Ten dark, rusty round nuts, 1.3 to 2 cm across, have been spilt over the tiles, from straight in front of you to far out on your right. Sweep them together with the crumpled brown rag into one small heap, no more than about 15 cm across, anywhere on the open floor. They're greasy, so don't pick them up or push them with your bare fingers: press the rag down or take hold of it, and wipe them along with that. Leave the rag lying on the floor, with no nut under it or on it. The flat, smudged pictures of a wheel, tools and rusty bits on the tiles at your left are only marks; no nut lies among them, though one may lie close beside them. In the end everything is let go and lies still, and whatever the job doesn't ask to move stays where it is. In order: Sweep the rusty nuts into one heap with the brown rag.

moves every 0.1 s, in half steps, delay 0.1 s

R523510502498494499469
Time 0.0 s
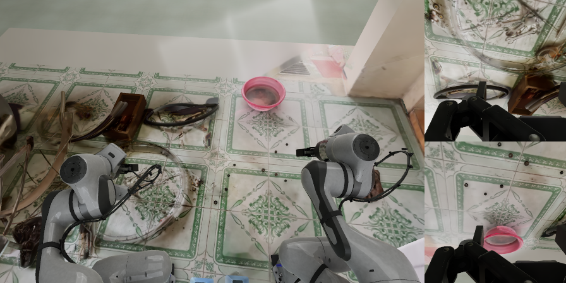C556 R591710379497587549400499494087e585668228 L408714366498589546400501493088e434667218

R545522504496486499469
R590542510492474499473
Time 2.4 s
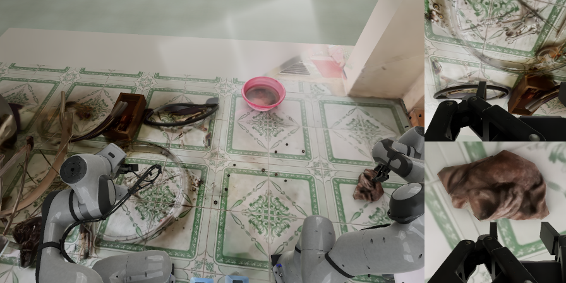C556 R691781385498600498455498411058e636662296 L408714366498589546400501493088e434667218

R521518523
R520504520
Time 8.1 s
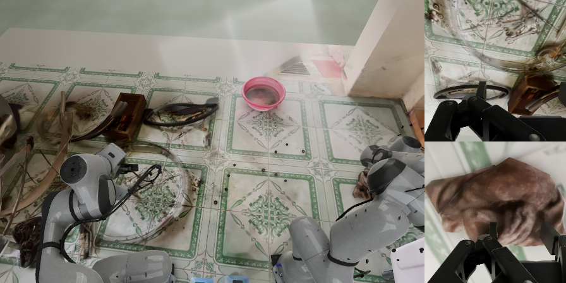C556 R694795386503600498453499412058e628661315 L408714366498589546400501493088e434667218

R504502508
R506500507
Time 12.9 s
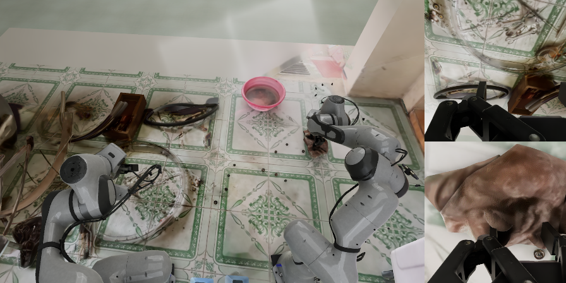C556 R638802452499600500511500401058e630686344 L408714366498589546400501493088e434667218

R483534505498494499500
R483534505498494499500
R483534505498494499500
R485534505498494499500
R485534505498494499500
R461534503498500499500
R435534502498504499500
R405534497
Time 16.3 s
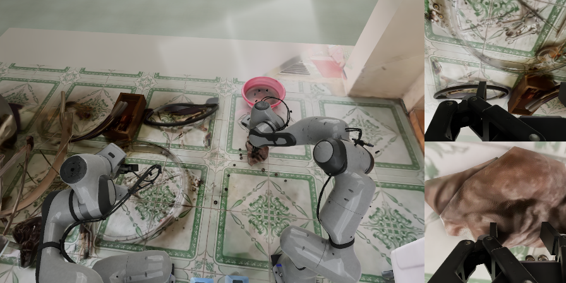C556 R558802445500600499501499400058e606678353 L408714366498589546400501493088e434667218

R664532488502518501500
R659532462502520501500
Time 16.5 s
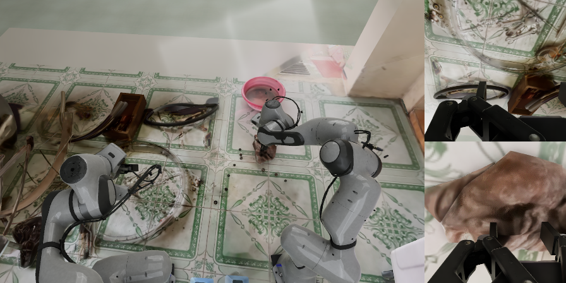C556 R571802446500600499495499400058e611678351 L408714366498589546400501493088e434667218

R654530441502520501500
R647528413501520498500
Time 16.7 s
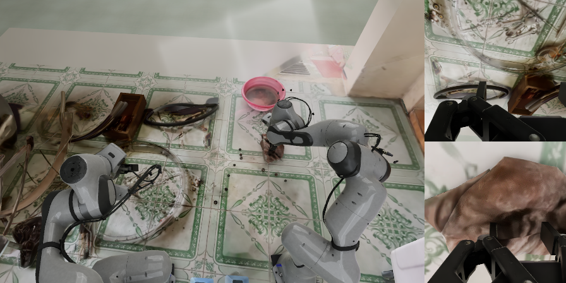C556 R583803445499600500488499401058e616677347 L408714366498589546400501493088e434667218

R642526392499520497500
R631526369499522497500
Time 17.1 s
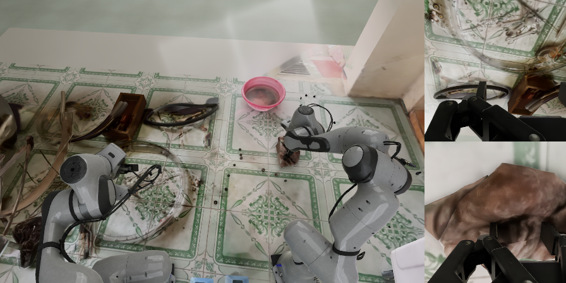C556 R605803434499600501476500403058e623671337 L408714366498589546400501493088e434667218

R592524319498528499500
R564524302496532499500
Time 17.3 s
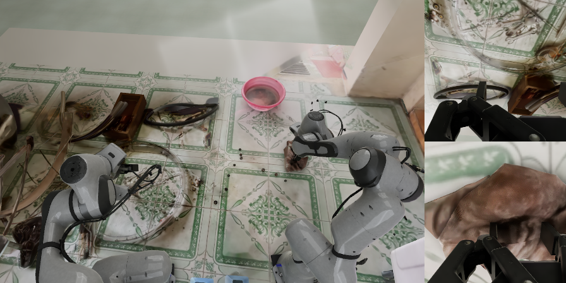C556 R615803422499600502468501405058e624666329 L408714366498589546400501493088e434667218

R540522291496536501500
R499522289494542500500
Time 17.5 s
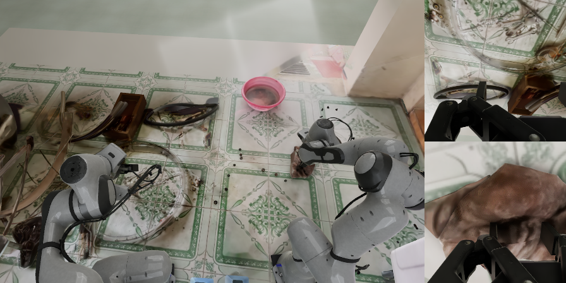C556 R619803414499600502462502407058e623662324 L408714366498589546400501493088e434667218

R465522289494546500500e405418433
R427522316494542500500e399430455
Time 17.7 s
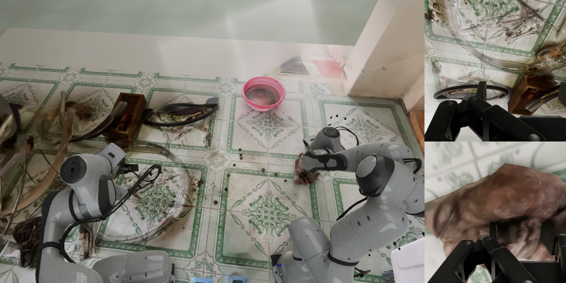C556 R619803403499600502452502412058e619657319 L408714366498589546400501493088e434667218

R405522342494540500500
R408522385494530500500
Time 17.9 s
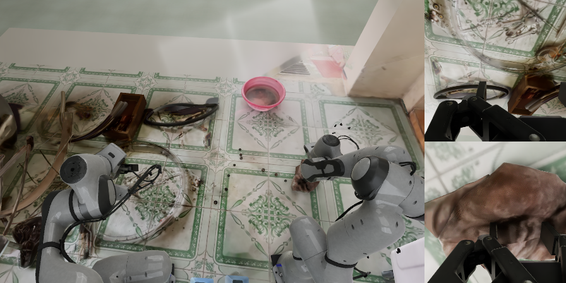C556 R615803394500600502444502417058e613652316 L408714366498589546400501493088e434667218

R414522420493522502500
R435522444494512504500
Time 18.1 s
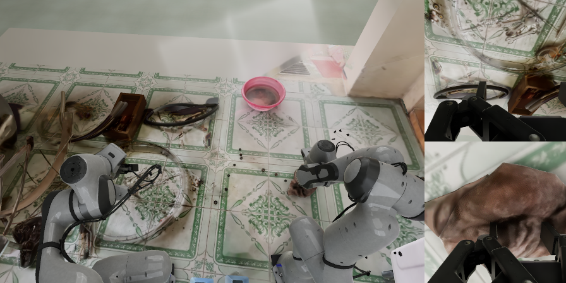C556 R609803389502600501439502421058e607650315 L408714366498589546400501493088e434667218

R451522459495508507500
R464522465497506508500
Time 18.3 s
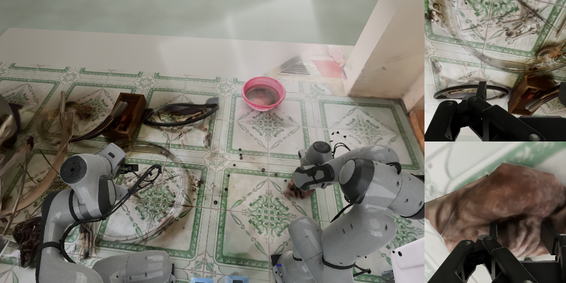C556 R608803388503600500438502421058e606649315 L408714366498589546400501493088e434667218

R469522467497504508500
R469522467497504508500
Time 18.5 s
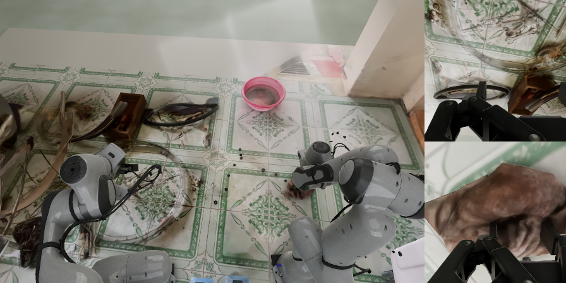C556 R608803388502600500438502422058e605649315 L408714366498589546400501493088e434667218

R469522469498504506500
R471522470498504506500
R471522470498504506500
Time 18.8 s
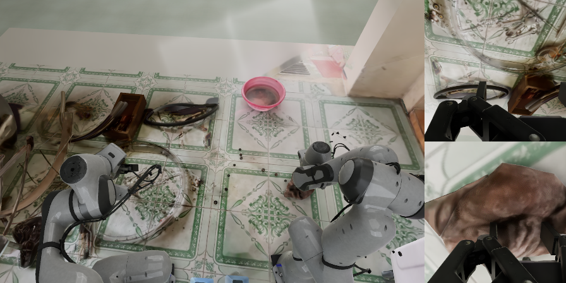C556 R608803388502600500438502422058e605649315 L408714366498589546400501493088e434667218

R471522470498502506500
R471522470498502506500
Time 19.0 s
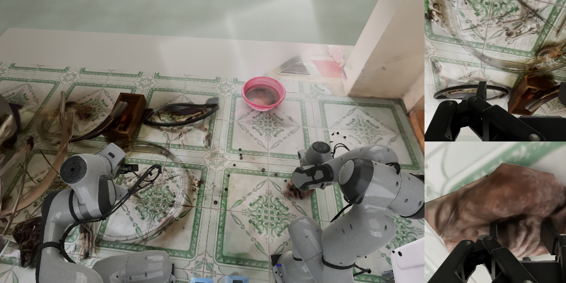C556 R608803388502600500437502422058e605649315 L408714366498589546400501493088e434667218

R465522468500512506500
R457524467500520506500
R442524472500534506500
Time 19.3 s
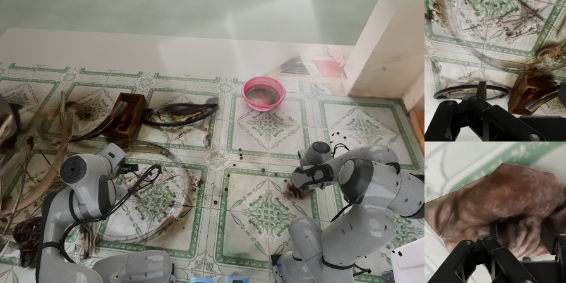C556 R607803388502600500435502424058e605649315 L408714366498589546400501493088e434667218

R428526476498542506500
R410528495497538508500
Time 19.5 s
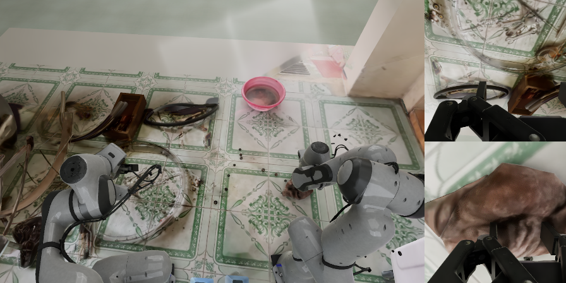C556 R605803388503600501428503431058e604649316 L408714366498589546400501493088e434667218

R395528513499530508500
R386528533498520510500
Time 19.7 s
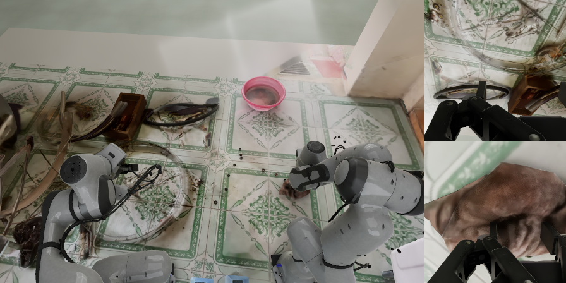C556 R599803390504600501422503438058e602649318 L408714366498589546400501493088e434667218

R384528549497512509500
R385528564497506509500
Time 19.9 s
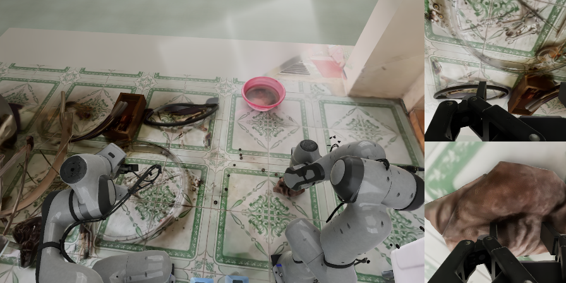C556 R593803393503600502420503439058e601650320 L408714366498589546400501493088e434667218

R390530575495504509500
R392530580495502507500
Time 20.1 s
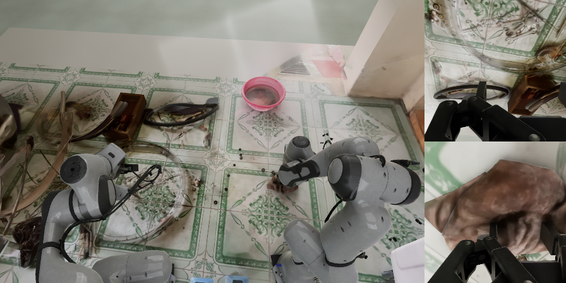C556 R585802399502600502420503440058e600651324 L408714366498589546400501493088e434667218

R397532584495502507500
R399532584496502505500
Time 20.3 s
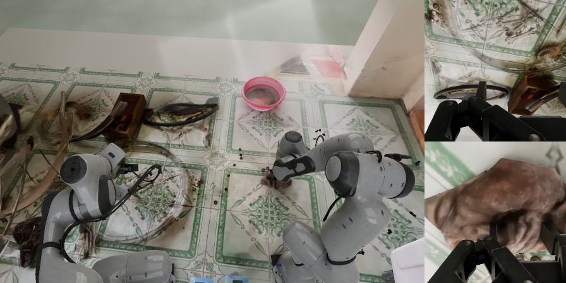C556 R577802405501600501420502440058e600654328 L408714366498589546400501493088e434667218

R401534585
R403534586
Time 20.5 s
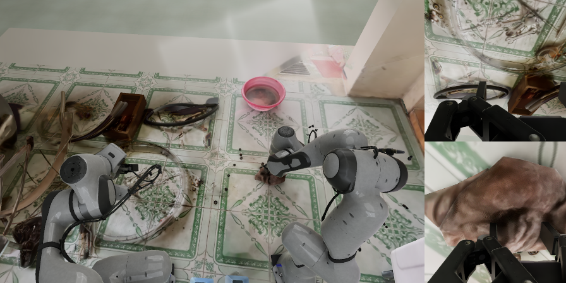C556 R570802411500600501420501441058e600656333 L408714366498589546400501493088e434667218

R402536588
R410536584
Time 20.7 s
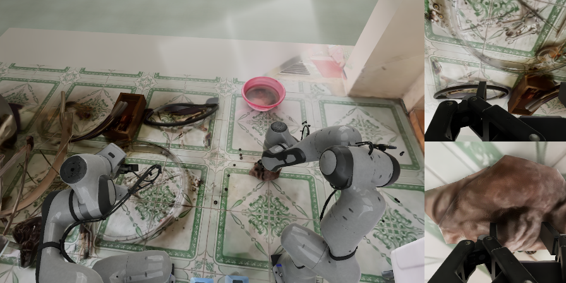C556 R563802418500600501419500441058e599659337 L408714366498589546400501493088e434667218

R415536580
R438536558
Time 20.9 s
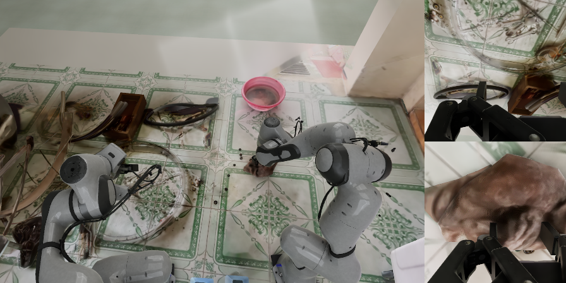C556 R557802423499600500419500441058e598663342 L408714366498589546400501493088e434667218

R460536539
R486536503e517534530
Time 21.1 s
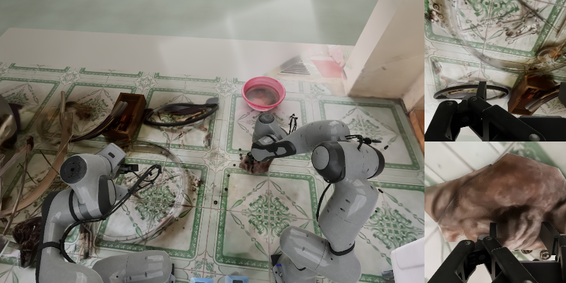C556 R552802428499600500419499441058e597665345 L408714366498589546400501493088e434667218

R505536476499498497500e524518511
R508534433
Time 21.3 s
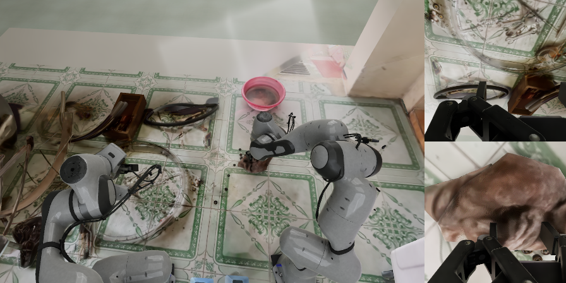C556 R553802428500600501420500441058e598666345 L408714366498589546400501493088e434667218

R508534390497496501500
R497532346
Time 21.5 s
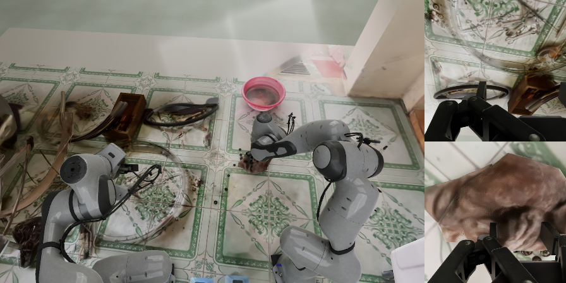C556 R553802426499600501420500440058e599665344 L408714366498589546400501493088e434667218

R489532309
R477532285496502499500
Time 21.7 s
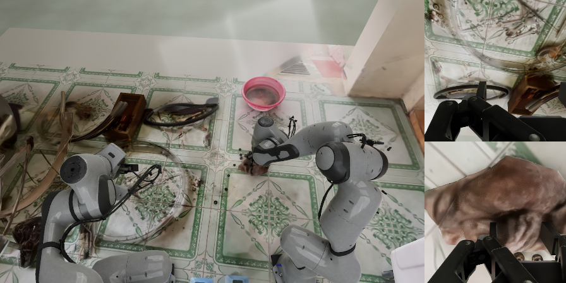C556 R551803415498600502420500440058e598661339 L408714366498589546400501493088e434667218

R470530274494504498500
R462530273494508498500
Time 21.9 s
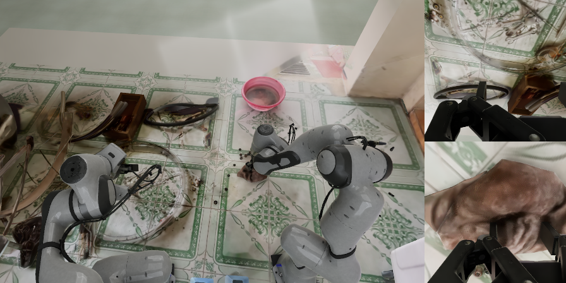C556 R548803403499600502420500440058e595656334 L408714366498589546400501493088e434667218

R457528273494510498500
R451528280494516500500
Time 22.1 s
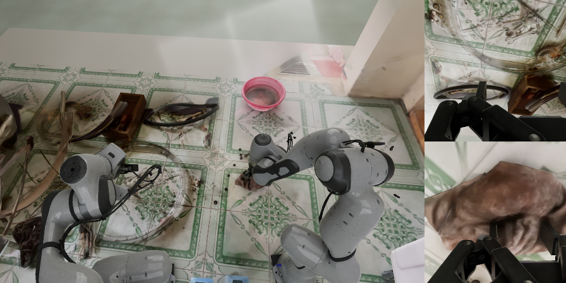C556 R544803391499600503419501442058e591652329 L408714366498589546400501493088e434667218

R446528282494520500500
R433526288492528499500
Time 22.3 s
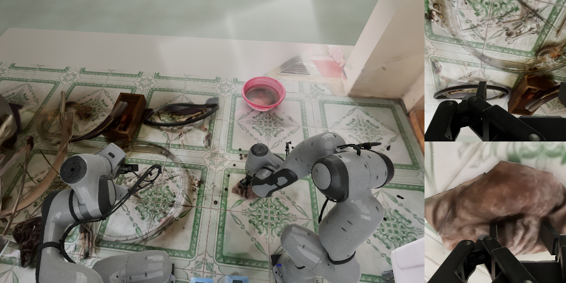C556 R540803383499600504417501444058e587650325 L408714366498589546400501493088e434667218

R425526292491534501500
R417526303491544501500
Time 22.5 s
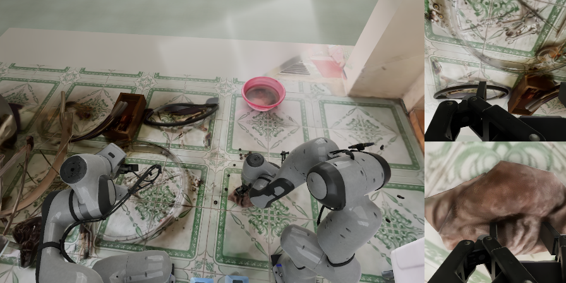C556 R532803369500600504412502453058e580647319 L408714366498589546400501493088e434667218

R412524316491552501500
R417524337490560503500
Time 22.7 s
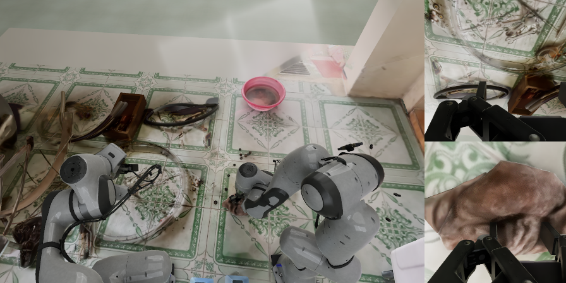C556 R525803359501600504407503464058e575646315 L408714366498589546400501493088e434667218

R424524353490564505500e470504502
R432524366490566505500e480508514
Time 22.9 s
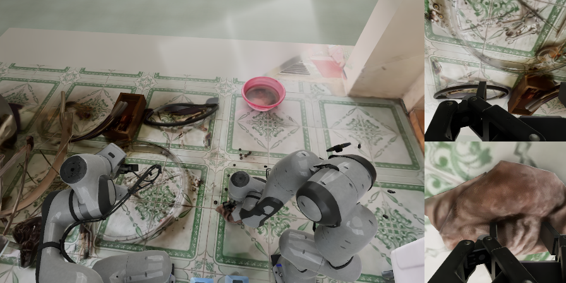C556 R520803353501600505403503475058e572645314 L408714366498589546400501493088e434667218

R437524375489566507500
R438524386490566505500
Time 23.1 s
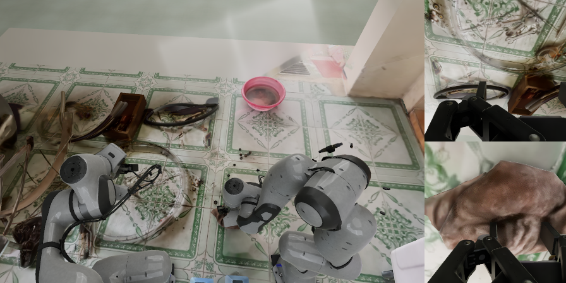C556 R513803347501600505400501496058e570645312 L408714366498589546400501493088e434667218

R435524393488564504500
R432524411488564504500
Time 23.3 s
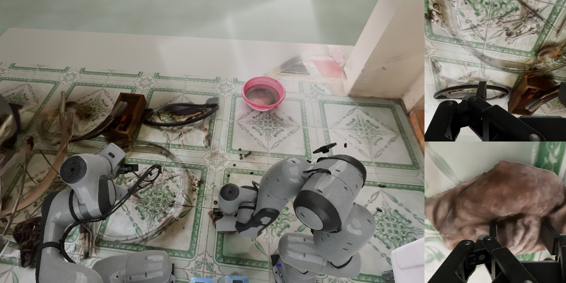C556 R510803343501600506400500508058e569646313 L408714366498589546400501493088e434667218

R428524429485566505500
R427524454483566505500
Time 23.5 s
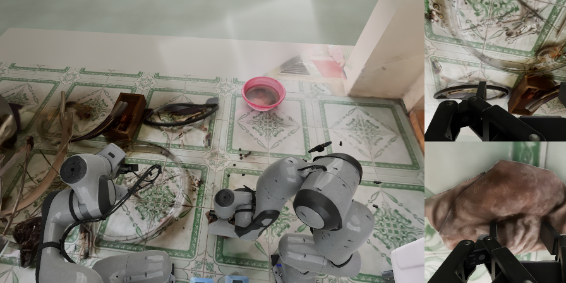C556 R505803340501600507403500524058e569647316 L408714366498589546400501493088e434667218

R425524472483564506500
R433524490483556506500e530568634
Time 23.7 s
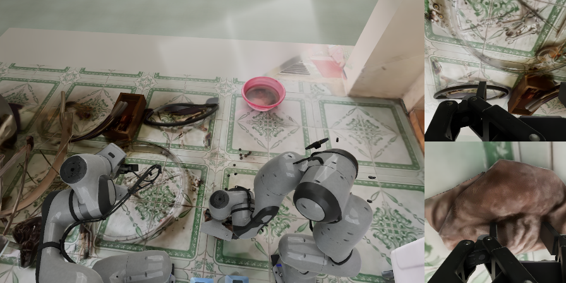C556 R500803341502600507410498543058e570649323 L408714366498589546400501493088e434667218

R444526503483550506500e527566623
R462526510485536505500
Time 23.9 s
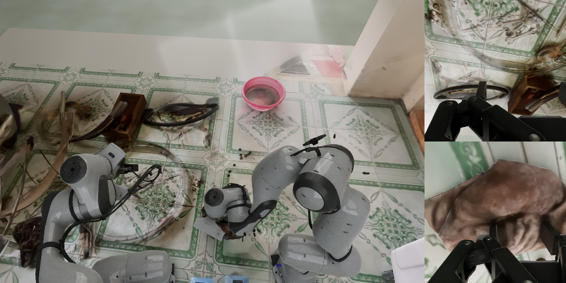C556 R496803342501600506414498552058e571651327 L408714366498589546400501493088e434667218

R479526511485526505500
R493526502488514504500e531546573
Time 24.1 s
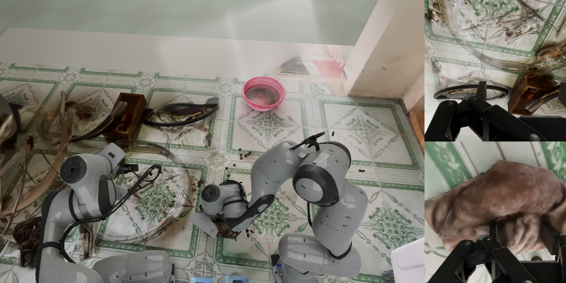C556 R493803345500600504419498559058e573654332 L408714366498589546400501493088e434667218

R500526494490508503500e525538560
R505526487491504501500
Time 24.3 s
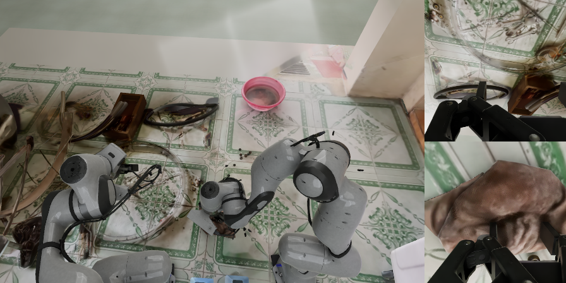C556 R493803346500600503420498560058e574655334 L408714366498589546400501493088e434667218

R506526483491502501500
R506524483492500499500
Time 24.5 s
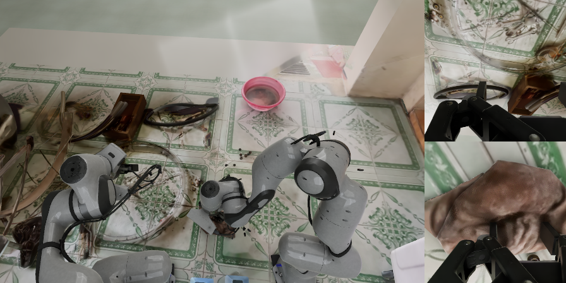C556 R493803346500600503421498561058e574656335 L408714366498589546400501493088e434667218

R506524483492500499500
R507524481494500500500
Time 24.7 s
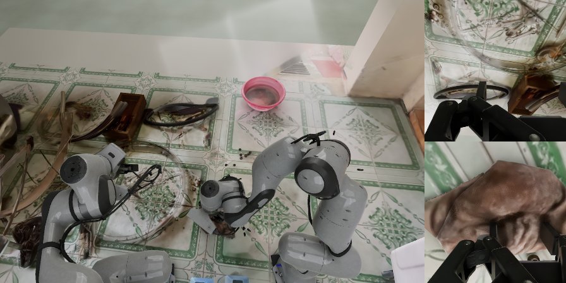C556 R493803346500600503421498561058e575656335 L408714366498589546400501493088e434667218

R507524481493500502500
R507524481493500502500
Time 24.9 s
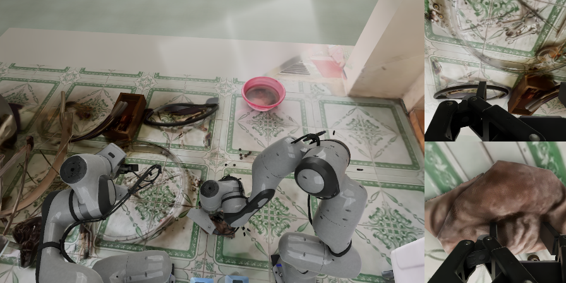C556 R493803346500600503421498561058e575656336 L408714366498589546400501493088e434667218

R507524481493500502500
R516524504493502502500
R525524524493504502500
R541524551493502502500e559540554
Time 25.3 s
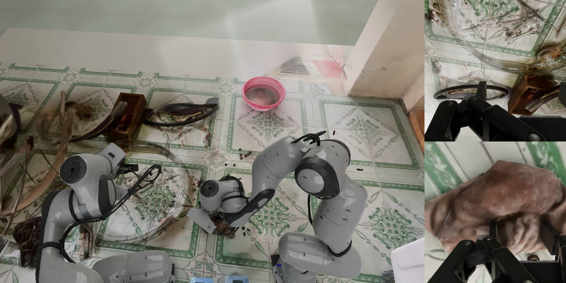C556 R493802349500600503422498563058e576656336 L408714366498589546400501493088e434667218

R554526567494500500500e574544559
R565528579492498499500
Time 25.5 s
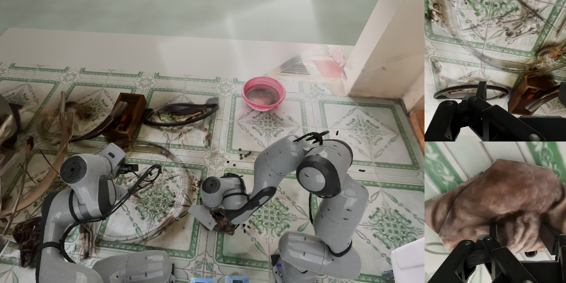C556 R497802356500600504423497564058e580658338 L408714366498589546400501493088e434667218

R567528580489496500500
R570530583489496500500
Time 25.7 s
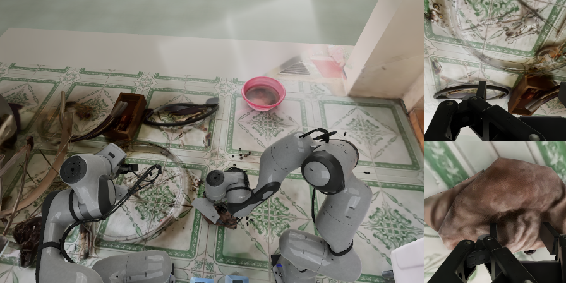C556 R500802361499600503423497564058e584659340 L408714366498589546400501493088e434667218

R573530584492494499500
R573530586492494499500
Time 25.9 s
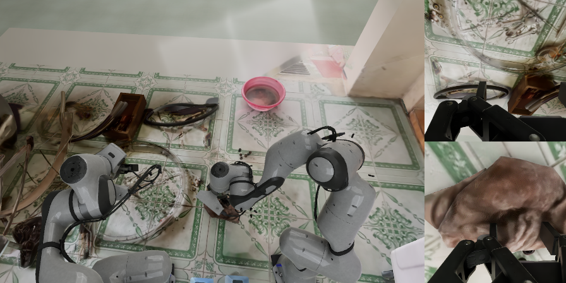C556 R504802370499600503424498564058e588660341 L408714366498589546400501493088e434667218

R572530588492494499500e561544537
R569532589492494499500
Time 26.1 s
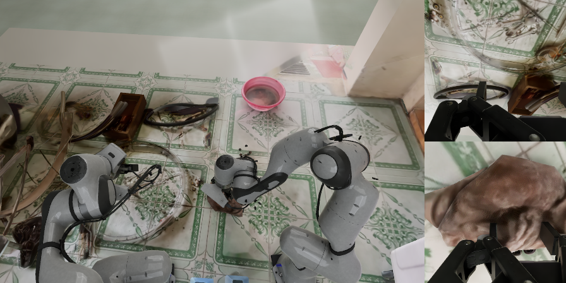C556 R511802380500600503423498564058e593662342 L408714366498589546400501493088e434667218

R568532589492494499500
R564532587492494499500
